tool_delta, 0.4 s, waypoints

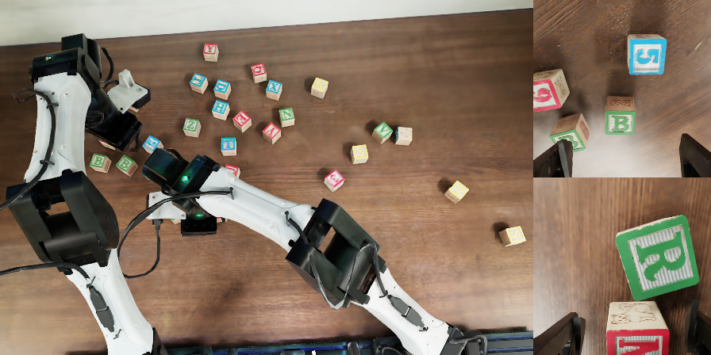R -176 879 234, -19 98 2, -8 -3 100, 64. L -321 801 372, 1 100 -1, 88 -1 -48, 65. Camera 902, -3 94 34, 100 4 0

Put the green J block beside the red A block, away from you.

R494510434495499517501 L500500500500500500501
